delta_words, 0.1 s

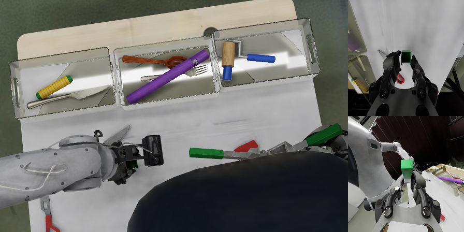R 253 780 71, -96 -28 8, -7 49 87, 17. L -109 1050 47, 30 95 5, 15 1 -99, 25. Camera 1117, 0 99 16, 100 0 0

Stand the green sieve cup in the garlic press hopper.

R right 0 tipaway 0 close 17 L left 28 up 14 near 2 tipright 1 close 25
